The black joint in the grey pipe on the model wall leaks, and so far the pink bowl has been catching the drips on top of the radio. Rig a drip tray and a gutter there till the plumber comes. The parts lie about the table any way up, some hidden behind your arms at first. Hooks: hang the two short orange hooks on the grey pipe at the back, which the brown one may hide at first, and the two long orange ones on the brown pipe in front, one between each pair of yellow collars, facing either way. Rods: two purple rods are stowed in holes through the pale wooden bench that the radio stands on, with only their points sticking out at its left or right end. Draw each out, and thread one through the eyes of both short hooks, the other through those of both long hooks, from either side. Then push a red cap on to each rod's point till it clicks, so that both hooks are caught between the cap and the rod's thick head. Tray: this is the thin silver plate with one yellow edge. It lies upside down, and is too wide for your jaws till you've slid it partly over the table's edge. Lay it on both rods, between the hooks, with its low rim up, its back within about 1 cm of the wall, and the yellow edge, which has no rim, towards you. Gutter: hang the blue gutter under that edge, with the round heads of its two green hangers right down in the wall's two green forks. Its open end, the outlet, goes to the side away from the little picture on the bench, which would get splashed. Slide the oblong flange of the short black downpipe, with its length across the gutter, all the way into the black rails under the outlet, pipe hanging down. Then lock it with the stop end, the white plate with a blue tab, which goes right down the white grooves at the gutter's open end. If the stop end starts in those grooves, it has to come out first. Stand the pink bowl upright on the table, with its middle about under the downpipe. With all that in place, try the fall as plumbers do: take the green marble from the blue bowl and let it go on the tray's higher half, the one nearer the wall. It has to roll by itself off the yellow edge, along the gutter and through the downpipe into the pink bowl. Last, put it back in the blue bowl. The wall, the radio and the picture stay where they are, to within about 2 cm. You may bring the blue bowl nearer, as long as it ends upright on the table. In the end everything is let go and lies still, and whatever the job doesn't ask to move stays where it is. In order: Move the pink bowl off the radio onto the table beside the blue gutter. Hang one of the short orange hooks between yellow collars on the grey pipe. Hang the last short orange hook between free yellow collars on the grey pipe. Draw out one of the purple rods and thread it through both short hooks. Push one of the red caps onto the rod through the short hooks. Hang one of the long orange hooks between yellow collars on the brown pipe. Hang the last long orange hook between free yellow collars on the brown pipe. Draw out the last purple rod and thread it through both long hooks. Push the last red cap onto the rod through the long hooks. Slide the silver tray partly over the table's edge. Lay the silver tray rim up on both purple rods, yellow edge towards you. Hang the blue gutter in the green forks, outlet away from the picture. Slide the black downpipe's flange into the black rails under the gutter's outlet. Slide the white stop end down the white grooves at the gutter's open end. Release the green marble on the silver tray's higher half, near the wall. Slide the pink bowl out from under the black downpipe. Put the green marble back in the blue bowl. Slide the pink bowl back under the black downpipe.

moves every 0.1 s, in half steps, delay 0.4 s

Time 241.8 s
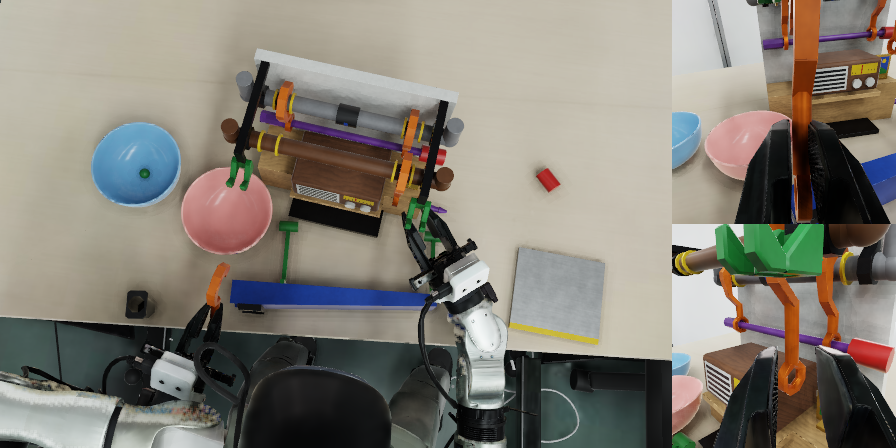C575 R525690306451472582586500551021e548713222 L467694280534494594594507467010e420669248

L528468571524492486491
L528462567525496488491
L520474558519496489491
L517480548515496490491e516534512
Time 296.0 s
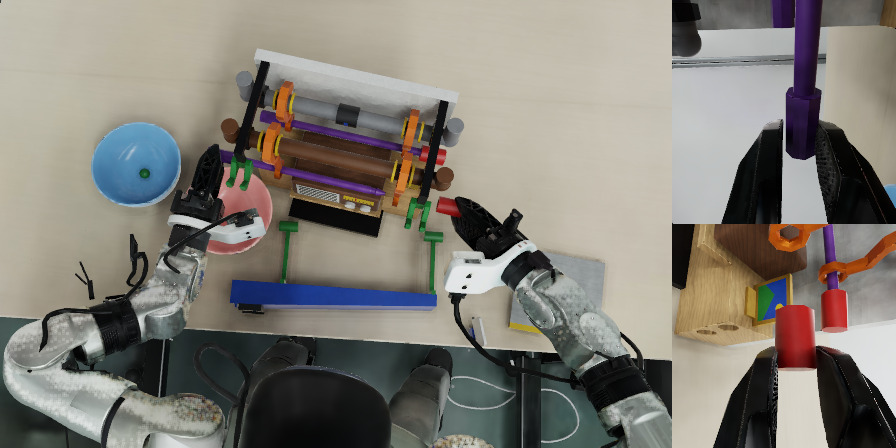C575 R541698309445535575512414549021e580665233 L465697329524503597497600498016e424675259

L516500496
L516500496
L518500495
L516500496500500498490
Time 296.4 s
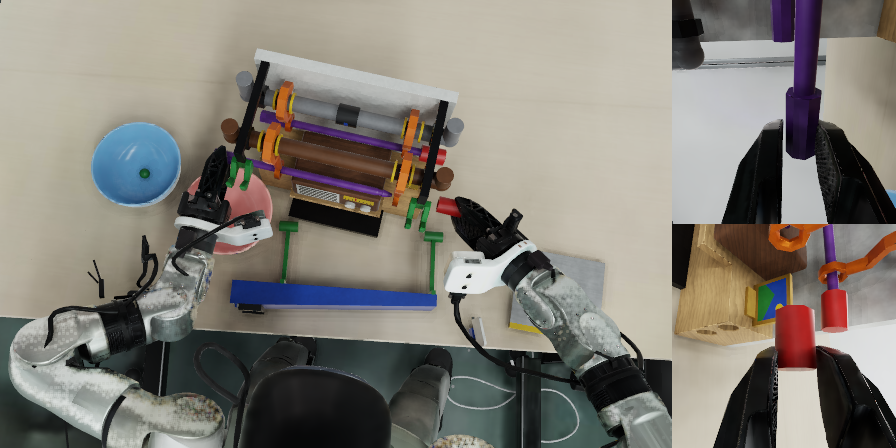C575 R541698309445535575512414549021e580665233 L467697328524503597497600498016e425676260

L516500496
L516500496
L516500496
L516500496
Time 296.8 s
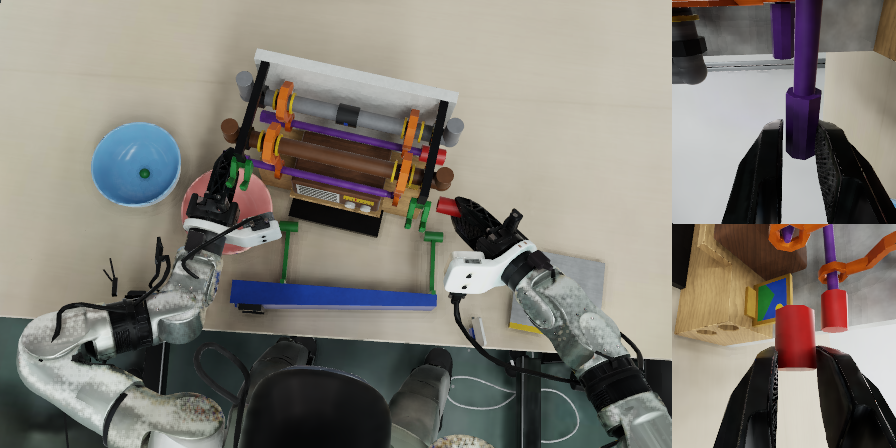C575 R541698309445535575512414549021e580665233 L470697327524503597498600498016e426678261

L518500495
L516500496
L516500496
L518500497
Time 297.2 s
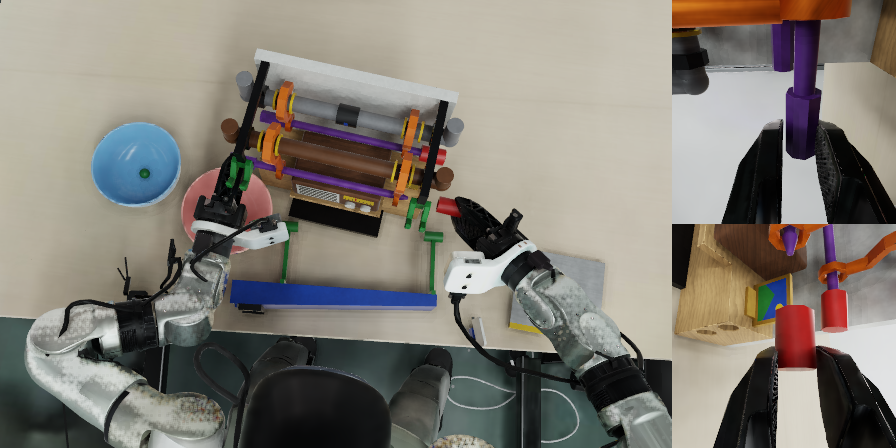C575 R541698309445535575512414549021e580665233 L472697327523503597498600497016e427680263

L518500497
L516500496
L516500496
L514500496
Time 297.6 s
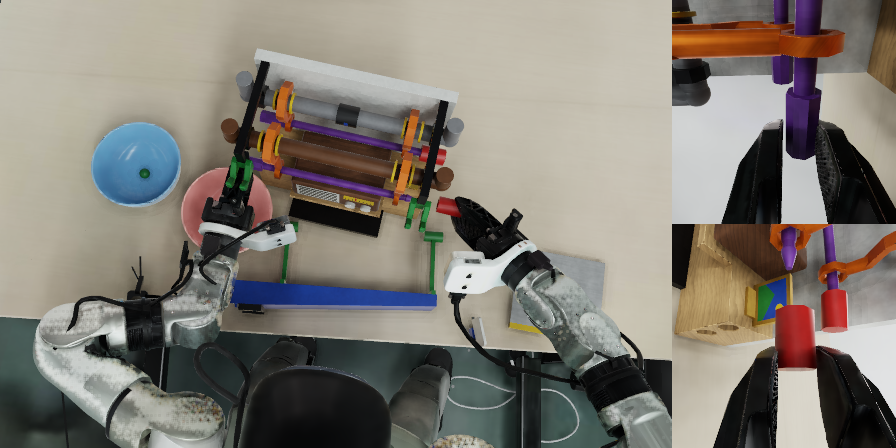C575 R541698309445535575512414549021e580665233 L475697326524503597498600497016e429681264

L510500499
L506502499
L504502497
hold
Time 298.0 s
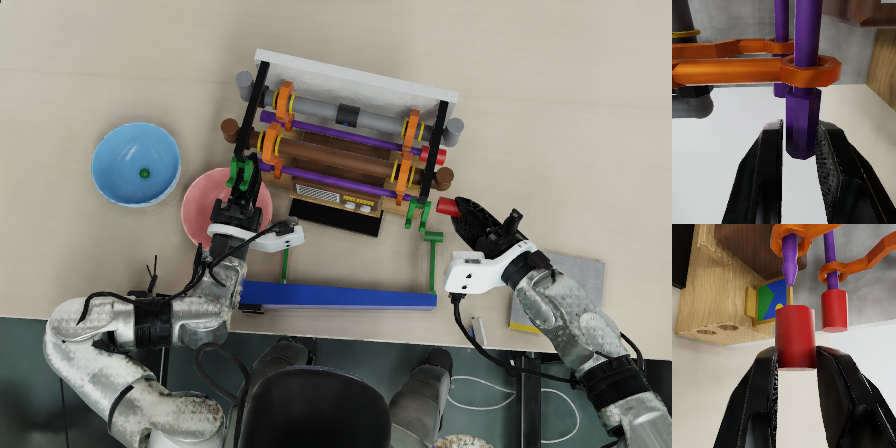C575 R541698309445535575512414549021e580665233 L477697326524502597498600498016e431683266

hold
R492500501
R484500500
R476500501
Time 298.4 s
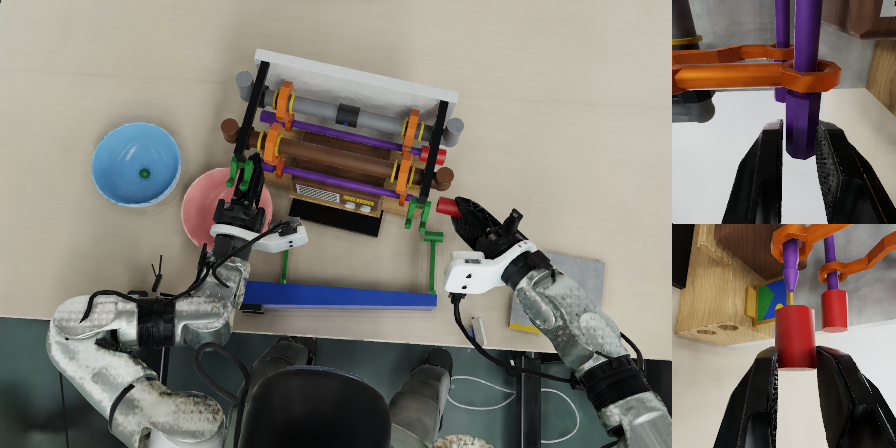C575 R541698309445535575512414549021e580665233 L478697326524502597498600498016e431683266

R476498503
R477498505
R479500505
R479500505
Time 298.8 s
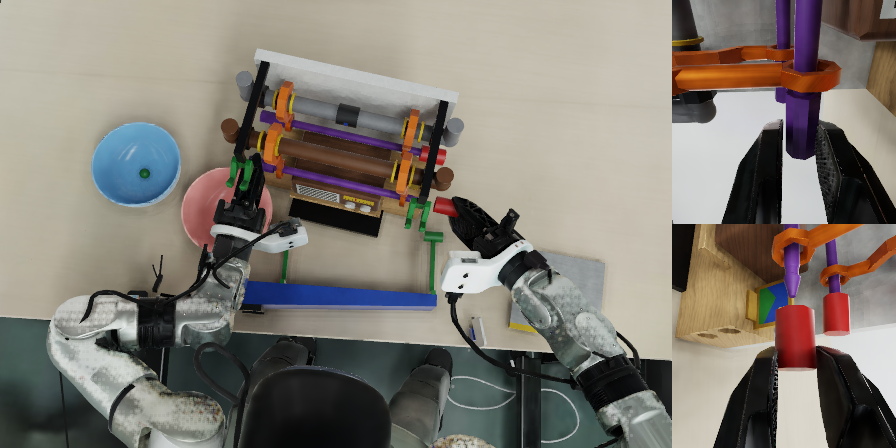C575 R539699309445536575512414549021e580666234 L478697326524502597498600498016e431683267

R480500505
R480500503
R486498502
R486498502
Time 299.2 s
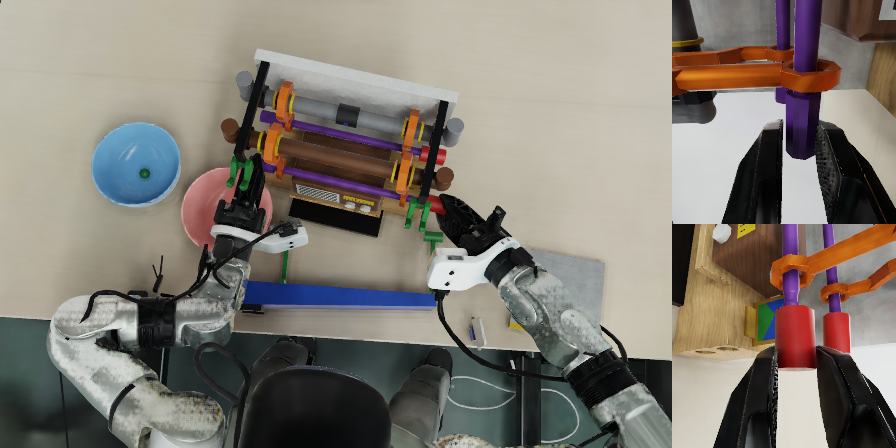C575 R535699310445536575512414549021e580667235 L478697326524502597498600498016e431683267

R484498502
R480498503
R486498502
R492498499
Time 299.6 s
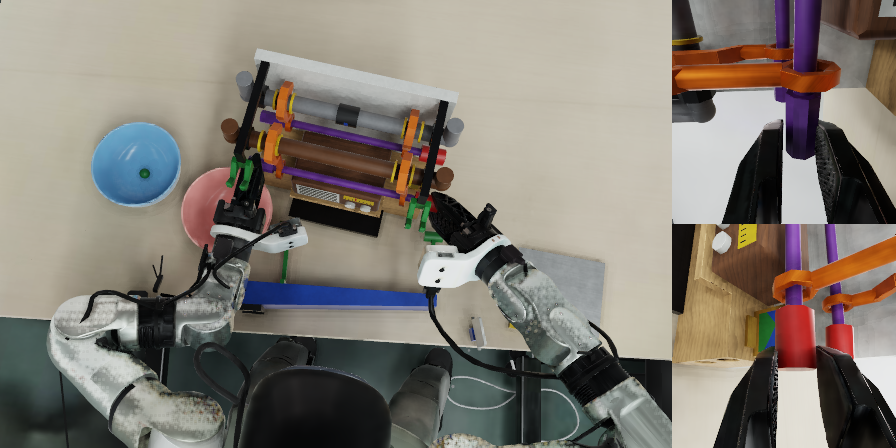C575 R533699311445536575512414550021e579669237 L478697326523502597498600498016e431683267

R492498497
R492498497
R493498497500496500517
R492498497500496500517
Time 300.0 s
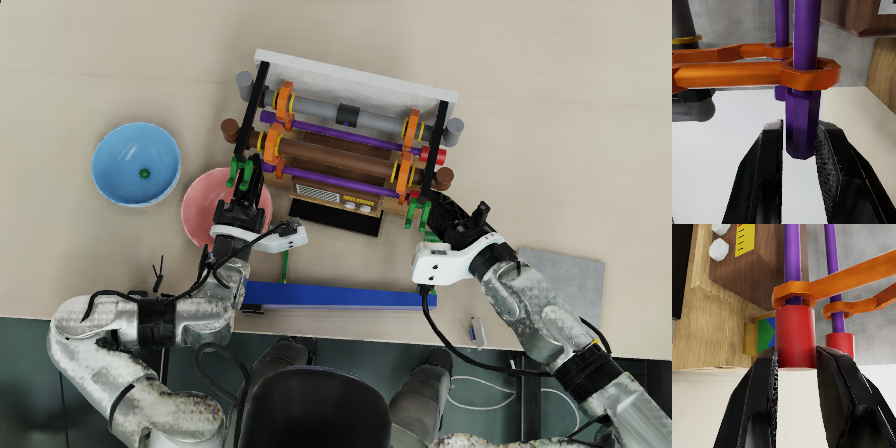C575 R532699312446536576512414549021e579669238 L478697326523502597498600498016e431683267

R493498497500496500512
L496498503
L496498503
L496498503
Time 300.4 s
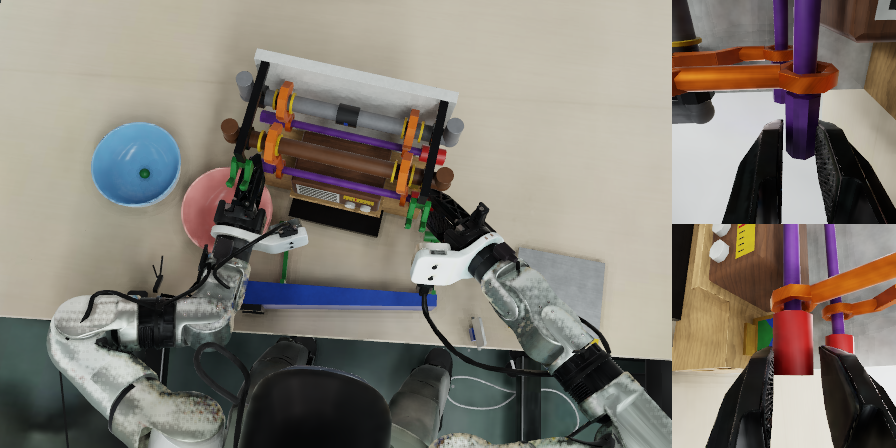C575 R531698311444536575511414549035e579669238 L478697325525503597498600498016e431683267

L496498503
L496498503
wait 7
R508494489 L500500500500500500516
R517488475 L500500500500500500516
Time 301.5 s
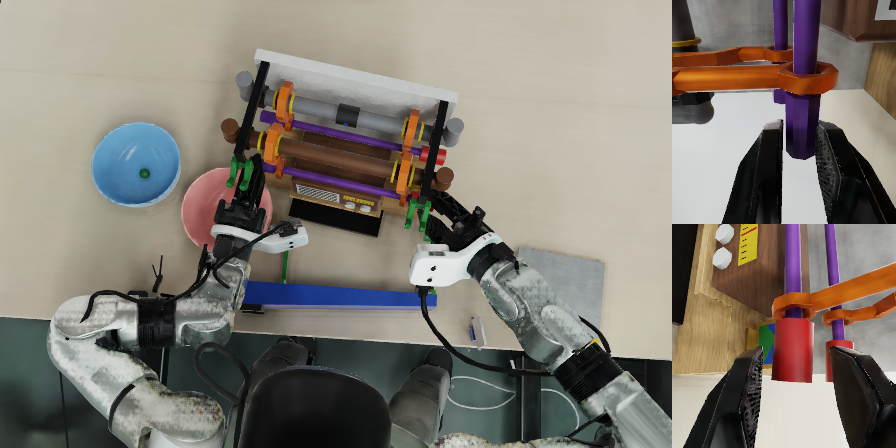C575 R530698311444536575511414550037e579669237 L478697326524503597498600498016e431683266

R525484464498502502500 L498498486502500500512
R525480460497504507500 L496498472
R529494474490514514500 L493498452
R529508488484524518500 L492496443
R530520500481532521530 L466494462
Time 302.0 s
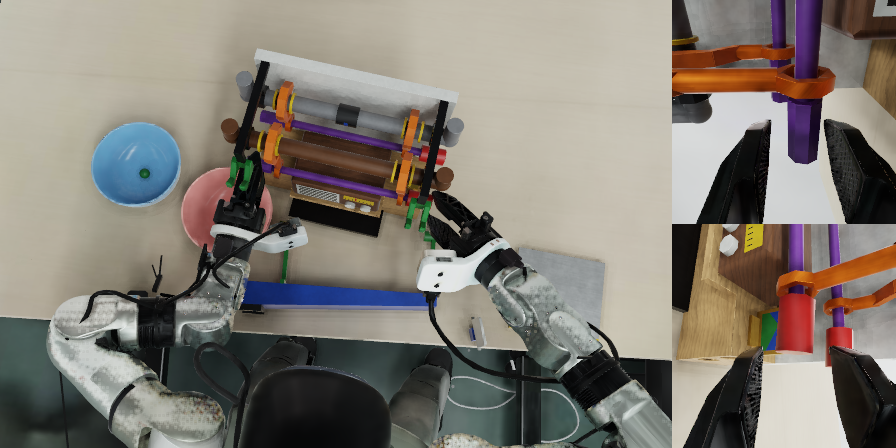C575 R534698308446538575509414550037e580665234 L477697326523503597498600497031e431683266

R536526501479534519530 L442494488
R528522500484526514517 L452492503504506497500
R532524497482526515500 L471494506501508494500
R536526499480530515500 L475494506501506494500
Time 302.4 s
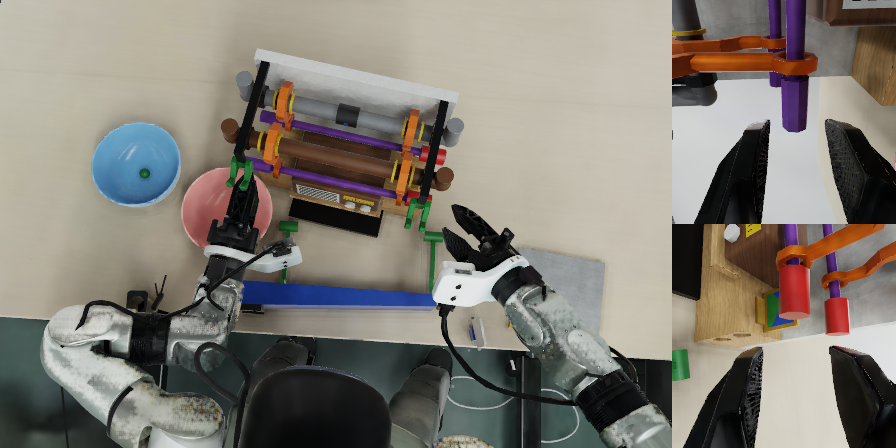C575 R540697305452539579521418554050e580660230 L474698318522504597497600497031e428682262

R542532498476536518500 L480498503
R542532498474538518500 L496500501
R544534496474538518500
R544532498474538518500
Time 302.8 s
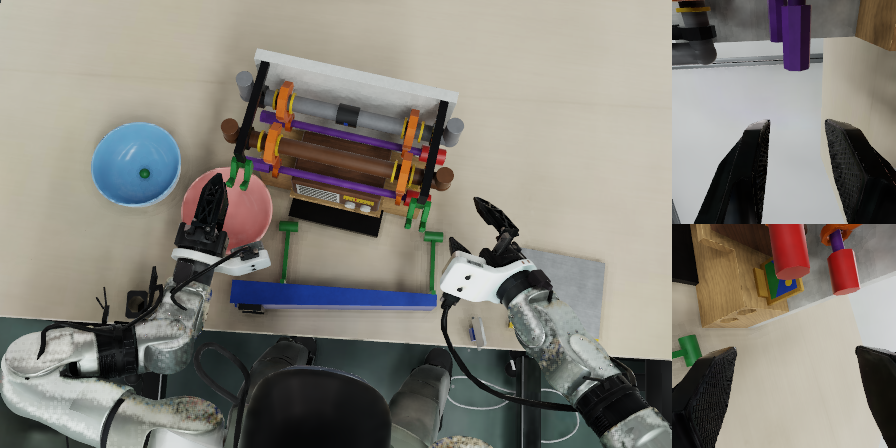C575 R545701305462543581537426557066e579659229 L464697319523503597496600498031e422675255

R544530498476538518500
R544530500476538518500
R544530500476538518500
R542528500477536520500
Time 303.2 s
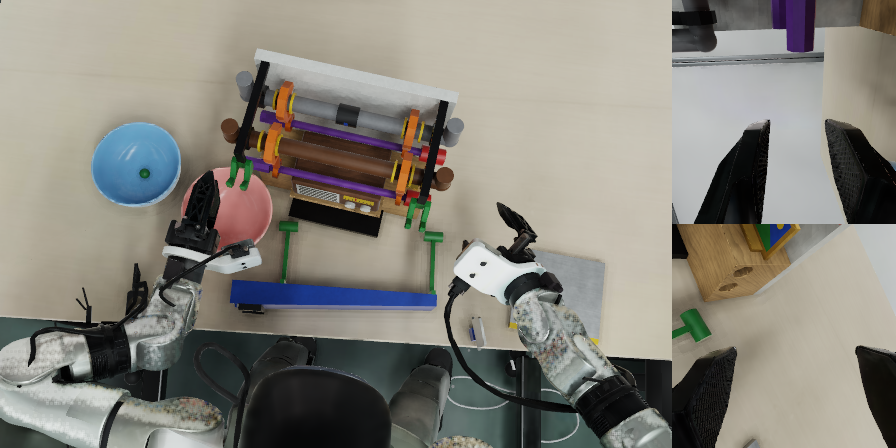C575 R552706304474552581556439556066e579660229 L463697319524502597497600498031e422673254

R544528498477536520500
R544528498476538518500
R542528498476538518500
R544528498476538518500
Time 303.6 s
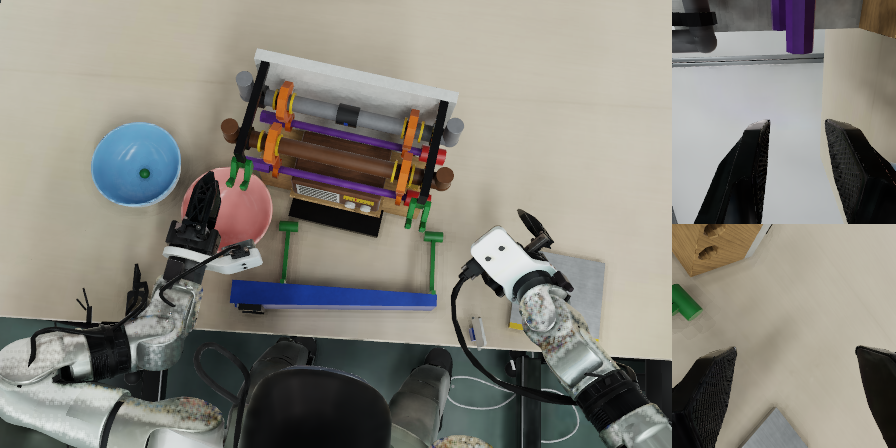C575 R559711304486561578573453550066e580661231 L463697319524502597498600498031e422673254

R546528495476538518500
R544528496476538518500
R544528496476538518500
R544528496476538518500
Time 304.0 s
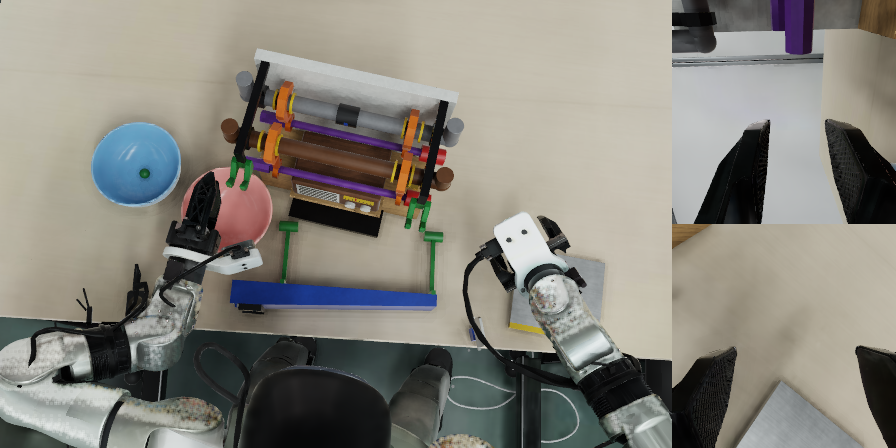C575 R566715304495570571587468538066e580663233 L463697319524502597498600498031e422673254

R544526496476538518500e495528525
R544528494476536518500e494528529
R544526496478536517500
R542520496480534515500
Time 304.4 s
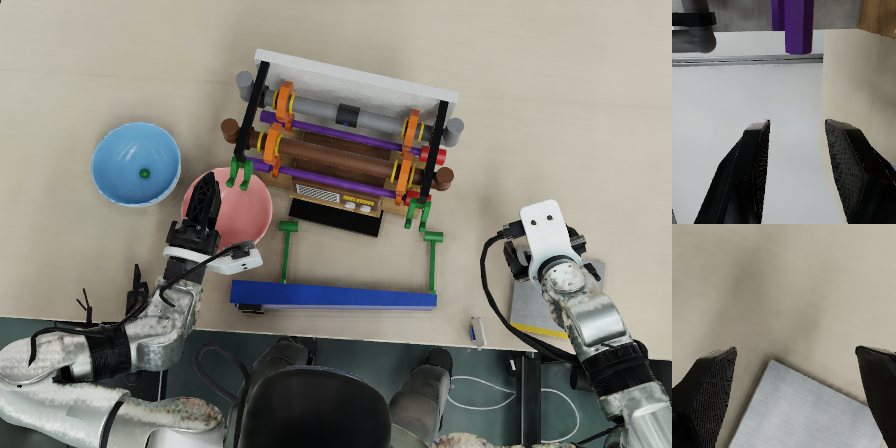C575 R573720304502579561596481521066e579666237 L463697319524502597498600498031e422673254

R528516496486526512500
R525518490485522510500
R519518491485518510500
R518514495487516508500
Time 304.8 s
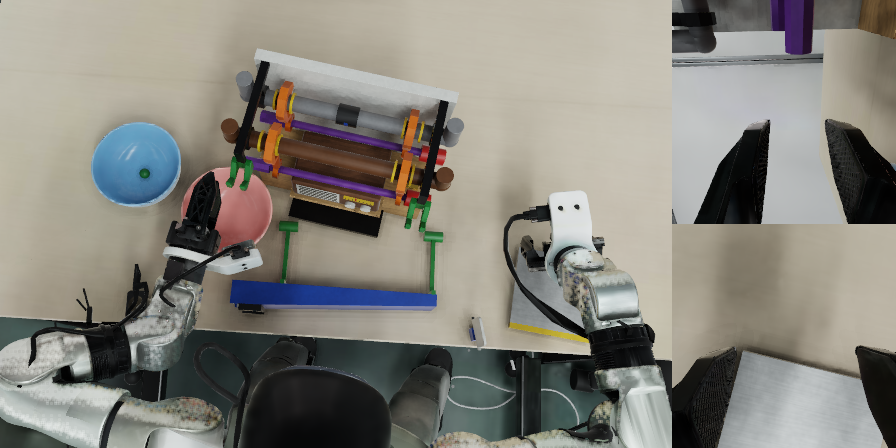C575 R581724305507587550600491502066e578670242 L463697319524502597498600498031e422673254

R517514493489514506500
R517512493490512503500
R513512494491512505500
R514512496491512505500
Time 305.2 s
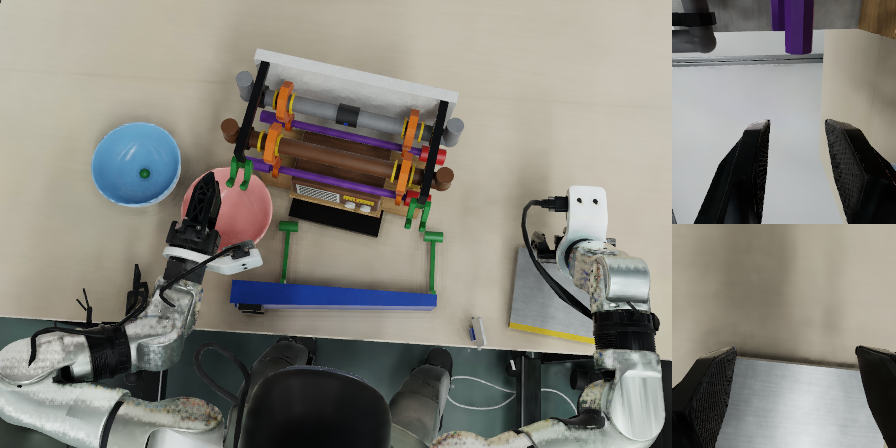C575 R584726304506590542600498491066e576671246 L463697319524502597498600498031e422673254

R514510496490510503500
R511508494494506501500
R507506493
R501502496
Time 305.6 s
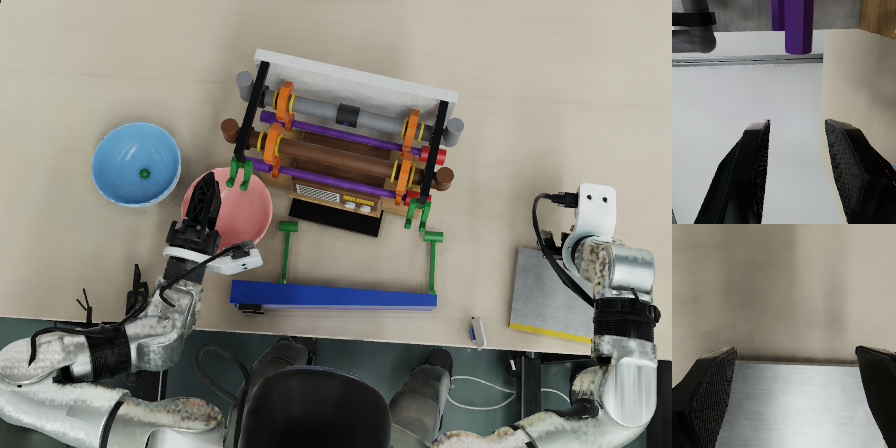C575 R586728304506592538599500484066e575672249 L463697319524502597498600498031e422673254

hold
hold
R502518498
R502534500
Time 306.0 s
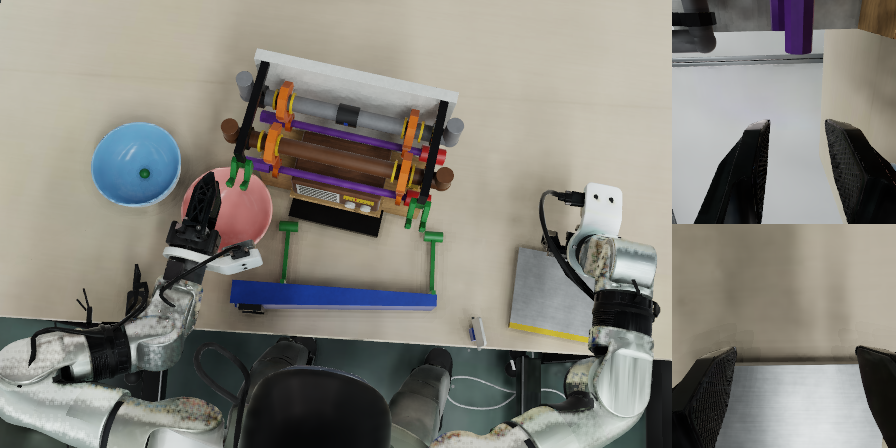C575 R587729304506593535598501481066e574672251 L463697319524502597498600498031e422673254

R502538498
R501530494
R498516484
R493506477
R487502467
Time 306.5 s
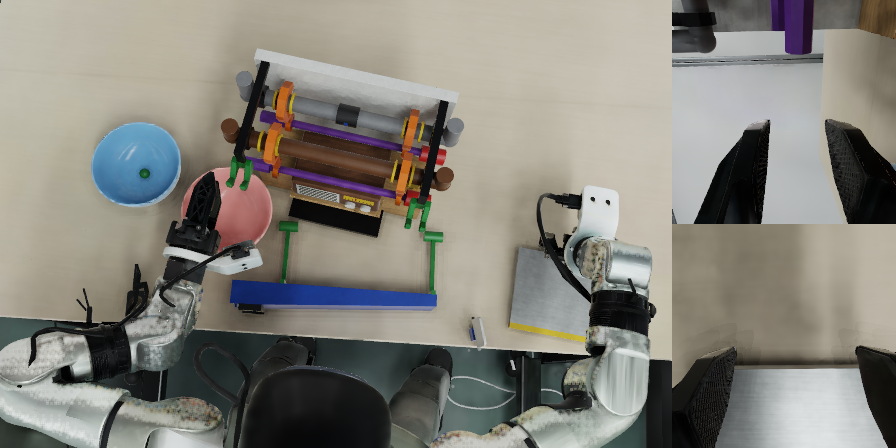C575 R587733303506593535598501481066e574673251 L463697319524502597498600498031e422673254

R484502460
R480504458
R479502465
R482502476
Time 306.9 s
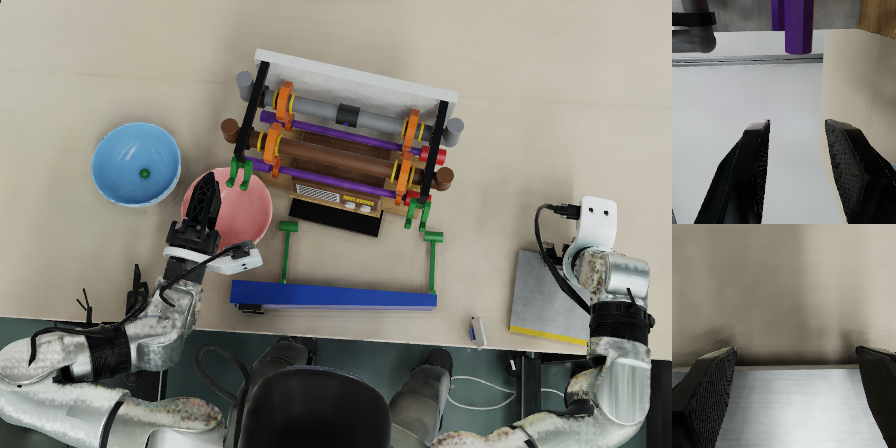C575 R588735300508593536598499481066e576674247 L463697319524502597498600498031e422673254

R485502480
R489502481
R489502479
R492502483
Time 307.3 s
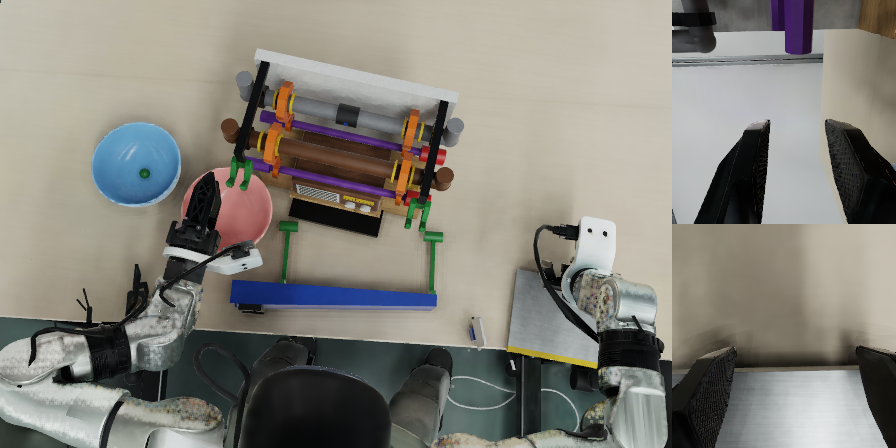C575 R587735293508593535598499481066e578673240 L463697319524502597498600498031e422673254

R492502483
R492502483e502508484
R491504481e501510482
R494502487
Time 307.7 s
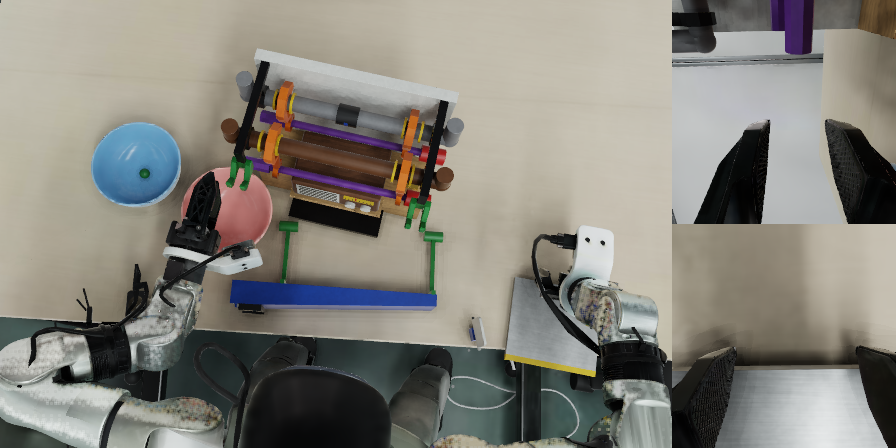C575 R586735290507593536598500481066e579673237 L463697319524502597498600498031e422673254

R495502491
R499502492
R499502494
R499502494
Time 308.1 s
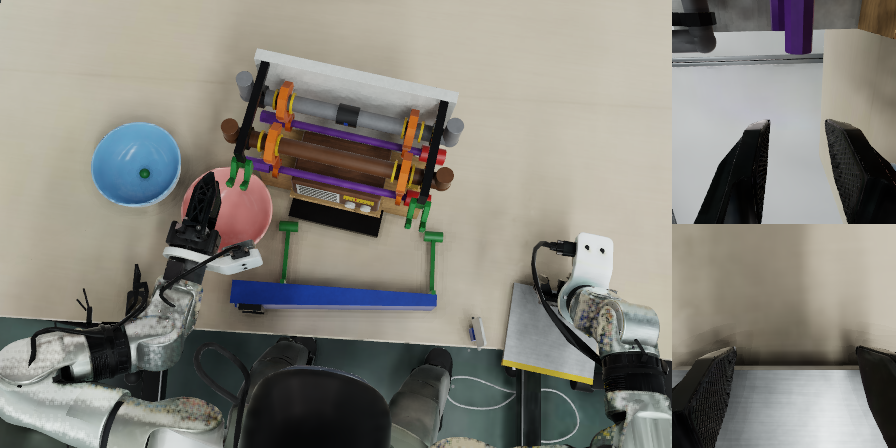C575 R585735288507593536598500481066e580673235 L463697319524502597498600498031e422673254

R501502494
R501502496
R501502496
R499502496
hold
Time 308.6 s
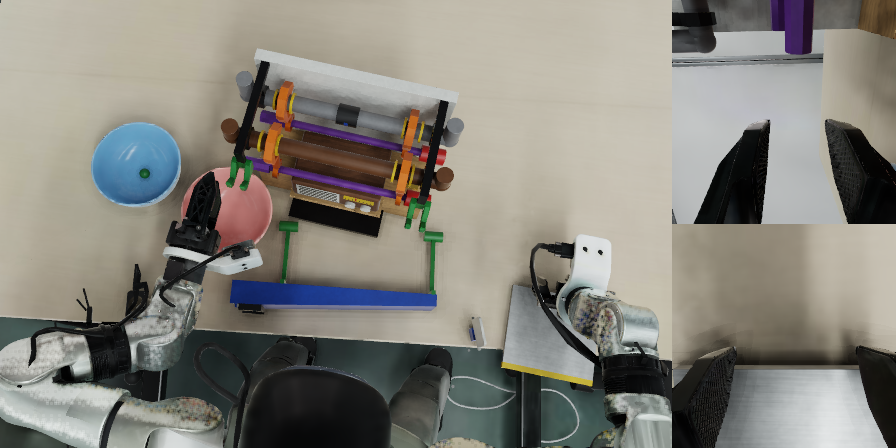C575 R585735288506593536598501481066e580673234 L463697319524502597498600498031e422673254

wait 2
R501484504
R499468510
R501456490503498492500
R502456469505496481500
R495464450510488472500
R483468452514484470500e480392458
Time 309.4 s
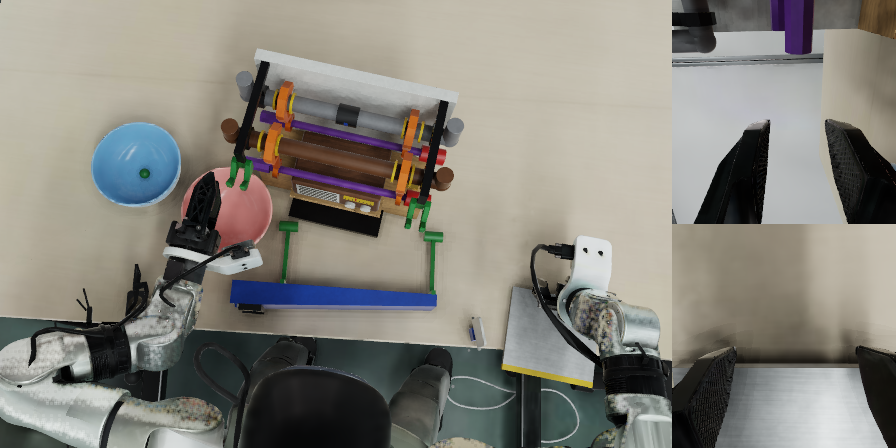C575 R584733287506594534598500482066e580671232 L463697319524502597498600498031e422673254

R480476477515486480500e476406487
R476484475518488481500
R487494451513490476500
R492490461511492478500e467440521
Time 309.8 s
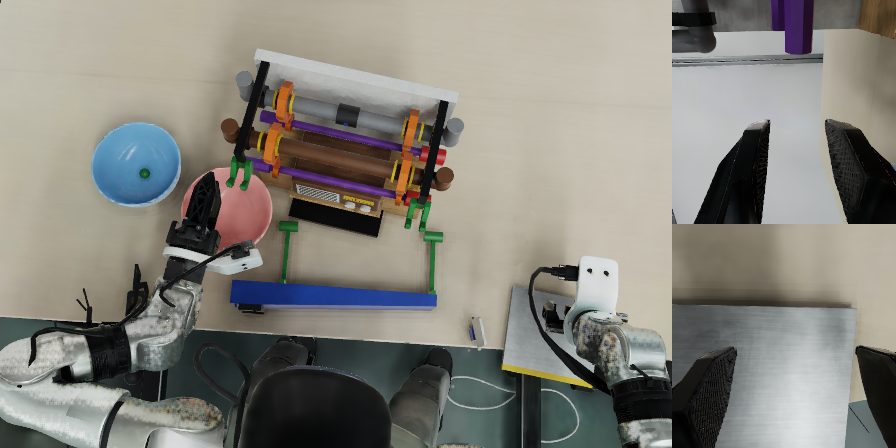C575 R588728275522592532597481486066e579660227 L463697319524502597498600498031e422673254

R488494459511490480460e479470511
R497492448510490470460
R495488440511486462468
R494494432510486460487
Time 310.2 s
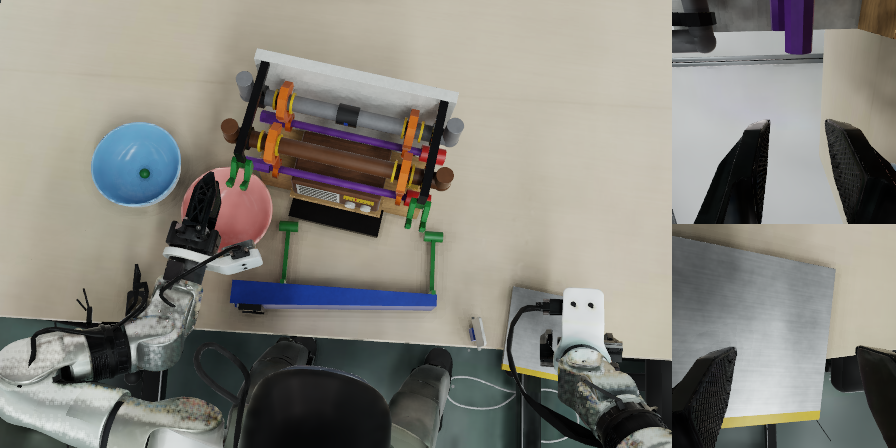C575 R586725267532586539595468492066e574645227 L463697319524502597498600498031e422673254

R490496441510486460500
R486496447508486460500
R484496458508486458500
R484500460506484457500
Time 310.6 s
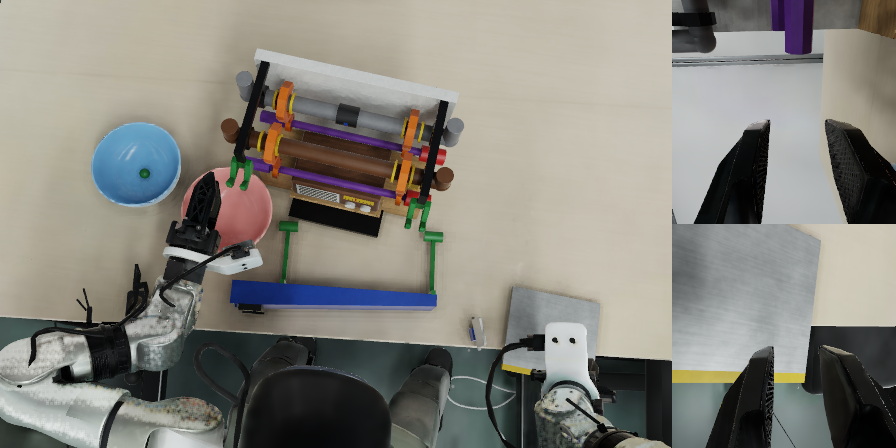C575 R586724258547575546585448497021e573644228 L463697319524502597498600498031e422673254

R480504471506484457500
R480504475506484455500
R477508483504484455500
R477508491503484453500
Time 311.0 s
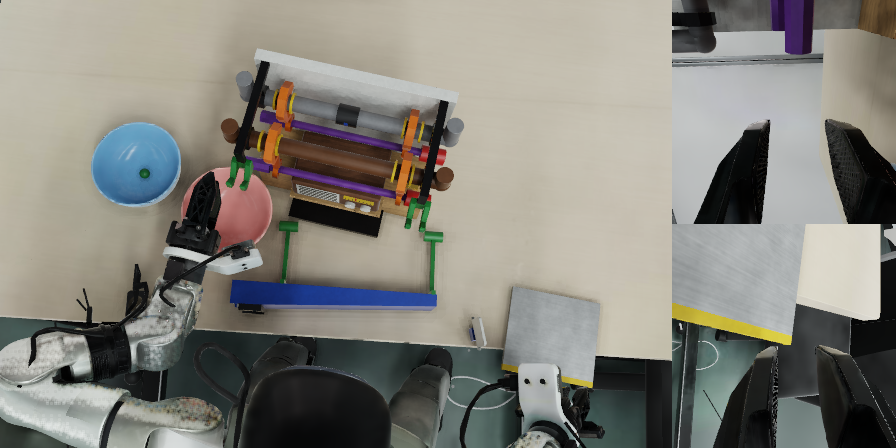C575 R584724250560559554571429500021e577655222 L463697319524502597498600498031e422673254

R479504509509482448500
R479502525510480446500
R470512518505480449500
R465518513504482455500
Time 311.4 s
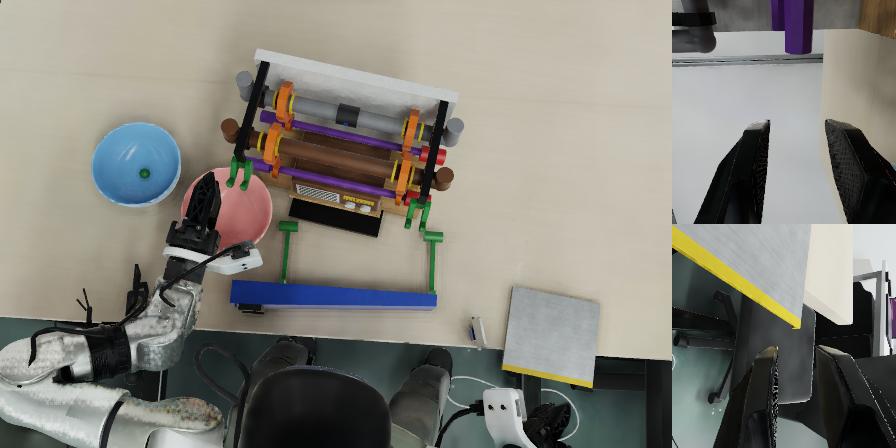C575 R578728245567545559553415504021e577673211 L463697319524502597498600498031e422673254

R471514506500486470500
R473512506501488478500
R473514508501490482500
R471516508502492484500
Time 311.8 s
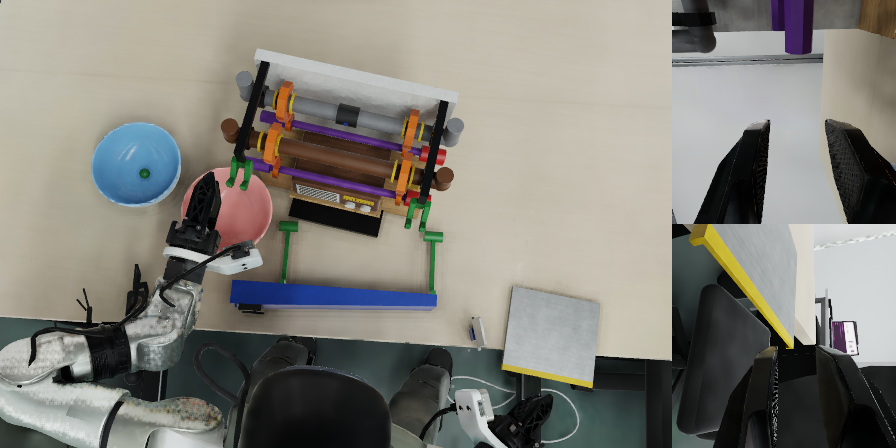C575 R574730250571519568525403501021e568689201 L463697319524502597498600498031e422673254

R475514506500492486500e466524489
R476510503501492490500e468518486
R480508503503492490500
R481508507503492492500
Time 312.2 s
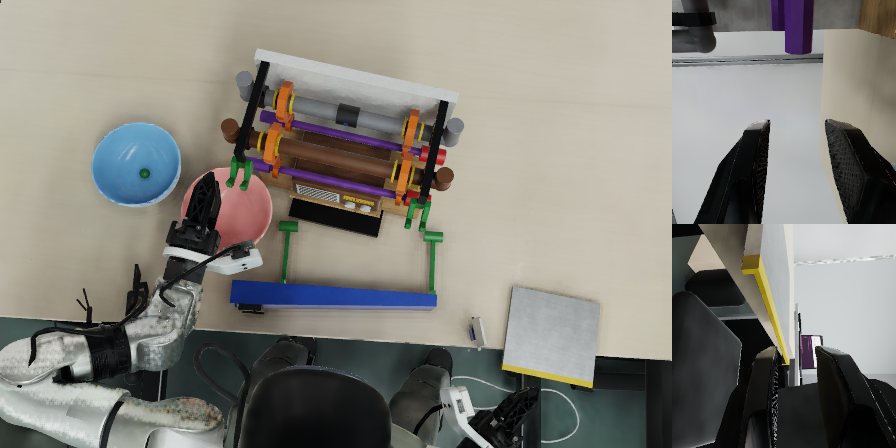C575 R572732252570508571510401501021e562696201 L463697319524502597498600498031e422673254

R477510505503494492500
R476508503501494496500e472512490
R482506499e478506487
R486502498
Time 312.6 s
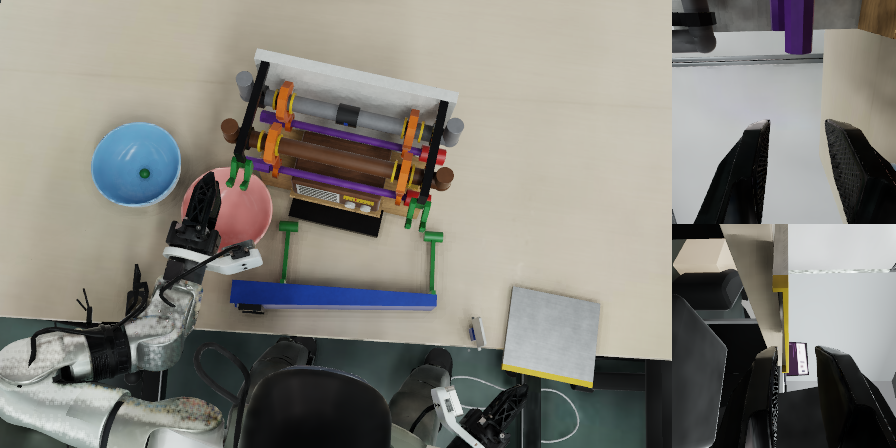C575 R570733253568502573502400501021e558699200 L463697319524502597498600498031e422673254

R488500502
R488502500
R488502500501498506500
R488502500
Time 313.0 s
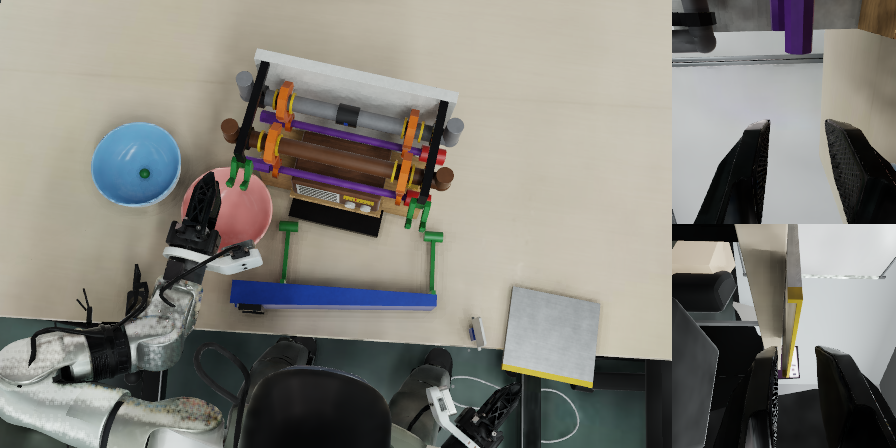C575 R568734254567499574498400501021e555701200 L463697319524502597498600498031e422673254

R492502499
R496502499
hold
hold
